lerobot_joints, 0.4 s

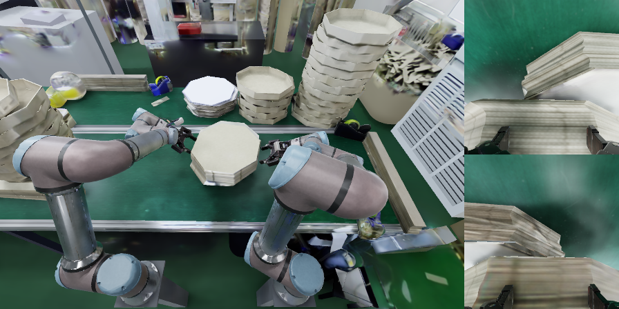R joints 61 -79 114 -101 -38 -120, 537 -210 167, 16 82 -55, -98 18 0, 86. L joints 82 -61 95 -120 -146 95, 601 139 164, -15 -82 -55, 98 -18 -1, 88. Camera -116 -54 970, 63 -1 -77, 0 -100 1
{"right_j1.pos": 61.1, "right_j2.pos": -78.6, "right_j3.pos": 114.4, "right_j4.pos": -101.1, "right_j5.pos": -38.3, "right_j6.pos": -120.0, "right_grip.pos": 98, "left_j1.pos": 82.2, "left_j2.pos": -61.2, "left_j3.pos": 95.3, "left_j4.pos": -120.1, "left_j5.pos": -145.7, "left_j6.pos": 95.3, "left_grip.pos": 100}

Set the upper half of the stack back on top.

{"right_j1.pos": 62.7, "right_j2.pos": -75.3, "right_j3.pos": 110.7, "right_j4.pos": -102.6, "right_j5.pos": -37.0, "right_j6.pos": -117.1, "right_grip.pos": 98, "left_j1.pos": 82.4, "left_j2.pos": -57.7, "left_j3.pos": 89.1, "left_j4.pos": -116.3, "left_j5.pos": -146.2, "left_j6.pos": 96.8, "left_grip.pos": 100}
